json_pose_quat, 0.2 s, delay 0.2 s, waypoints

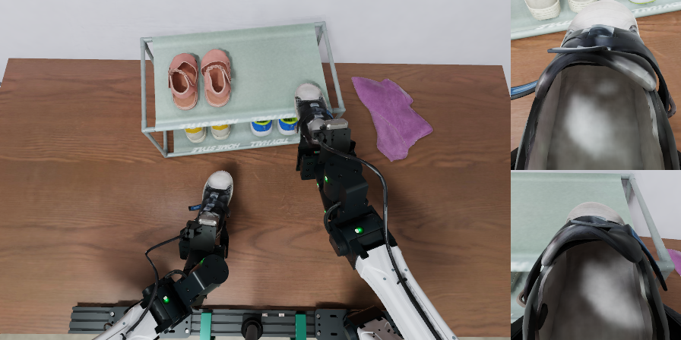R 406 -131 244, 91 11 -39, 12 -99 2, 66. L 233 109 89, 83 -10 -55, -13 -99 -1, 64. Camera 150 6 848, 28 -1 -96, 2 -100 1
{"right": {"position": [0.406, -0.131, 0.244], "rotation": [0.027, -0.833, -0.055, -0.550], "gripper": 0.066}, "left": {"position": [0.233, 0.109, 0.089], "rotation": [0.027, 0.877, -0.058, 0.476], "gripper": 0.064}}

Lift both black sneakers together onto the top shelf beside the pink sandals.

{"right": {"position": [0.521, -0.114, 0.232], "rotation": [0.025, -0.839, -0.043, -0.542], "gripper": 0.060}, "left": {"rotation": [0.025, 0.877, -0.059, 0.476], "gripper": 0.058}}
